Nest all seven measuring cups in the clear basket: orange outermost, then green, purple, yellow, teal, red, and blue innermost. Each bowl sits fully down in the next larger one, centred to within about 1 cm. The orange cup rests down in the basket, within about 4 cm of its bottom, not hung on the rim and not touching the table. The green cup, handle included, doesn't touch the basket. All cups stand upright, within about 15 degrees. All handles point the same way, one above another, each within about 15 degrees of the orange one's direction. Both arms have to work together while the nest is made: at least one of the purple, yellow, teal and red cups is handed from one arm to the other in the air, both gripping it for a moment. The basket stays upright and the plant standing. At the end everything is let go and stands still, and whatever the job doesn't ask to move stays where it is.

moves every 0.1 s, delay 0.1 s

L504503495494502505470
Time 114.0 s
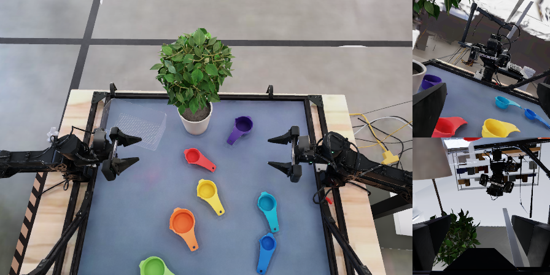C564 R552714341401509512488491401080 L448704337599491511508466406080

L509505490488504511470
L516508481478505519481
L521511475472504525500
L524514468470501529500
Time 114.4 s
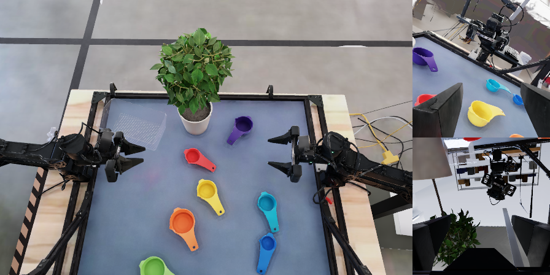C564 R552714341401509512488491401080 L453706332599511505510449415050

L525515466470498530500
L526516462472493532500
L527517461473490533500
L527518457475485533500
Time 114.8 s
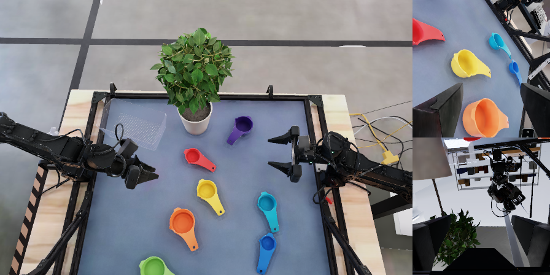C564 R552714341401509512488491401080 L465713316581559496548431446050

L527518456476482533500
L527519454479478532500
L527519454480475531500
L524519454484474529500
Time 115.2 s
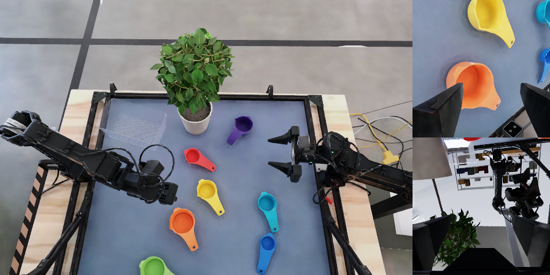C564 R552714341401509512488491401080 L475720300553584493582447479050

L523517459487472527500
L521515462490473524500
L519514466492474522500
L516516469495476519500
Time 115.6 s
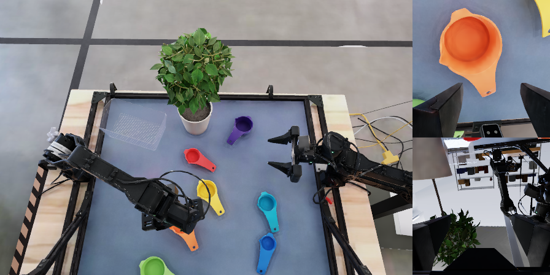C564 R552714341401509512488491401080 L485728282519598493595483525050

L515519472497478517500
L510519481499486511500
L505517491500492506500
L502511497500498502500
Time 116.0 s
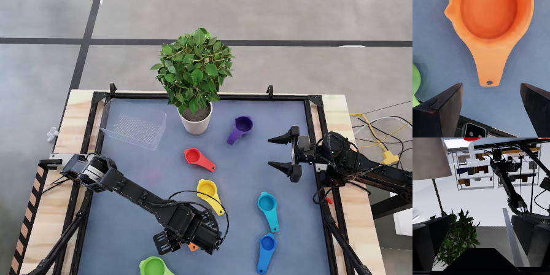C564 R552714341401509512488491401080 L489734275504600493589499545050

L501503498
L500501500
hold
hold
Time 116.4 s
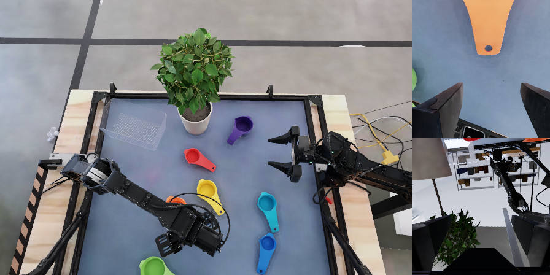C564 R552714341401509512488491401080 L489736274504600493589500546050

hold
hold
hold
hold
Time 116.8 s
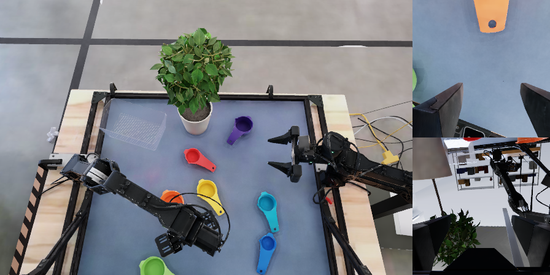C564 R552714341401509512488491401080 L489736274504600493589500546050

L494503510503498502500
L489505520505496504500
L483509532509494506500
L480510540511493506500
L484514530509495504500
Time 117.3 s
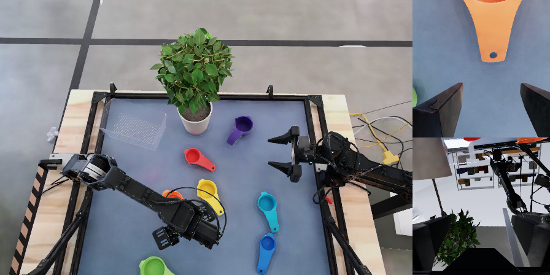C564 R552714341401509512488491401080 L485739283498600502586501551050

L492517517504497502500
L497518506
L500516503
L500510500
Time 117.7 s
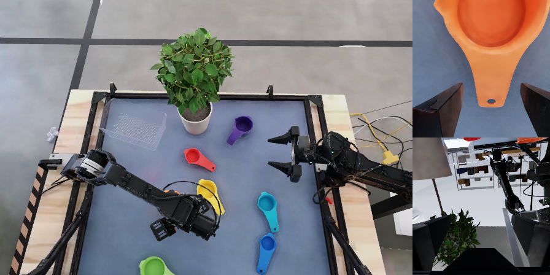C564 R552714341401509512488491401080 L481745290495600508584500554050

L500507500
L499504500501500500460
L500502500500500500460
L501501500500500500462
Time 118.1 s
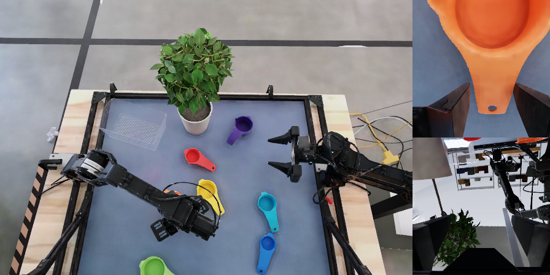C564 R552714341401509512488491401080 L481747290495600508584500554035

L500501500500500500466
L500501500500500499466
L500501500500500500466
hold
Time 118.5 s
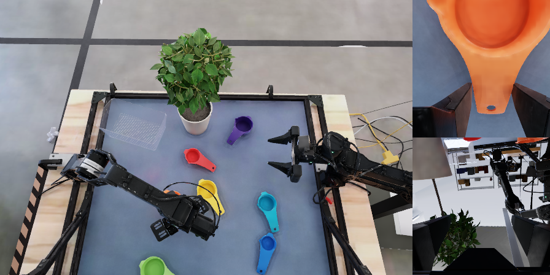C564 R552714341401509512488491401080 L481747290495600507584500554035

hold
hold
hold
L499490501
L498479502500502500490
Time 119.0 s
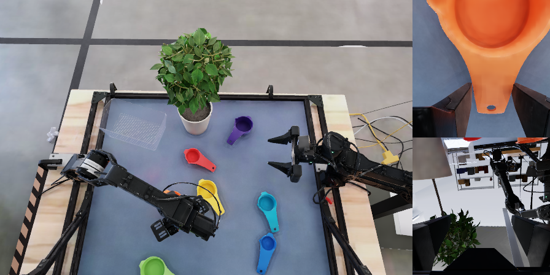C564 R552714341401509512488491401080 L481747290495600507584500554035

L490471516498519500490
L481468529497535501490
L476473538497545500490
L474478539497547500490
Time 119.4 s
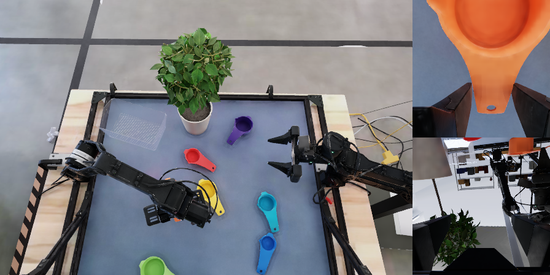C564 R552714341401509512488491401080 L475735300496600506598502518035

L471481542497548500490
L472480542497547499490
L472479542499546497490
L471479542500545496490
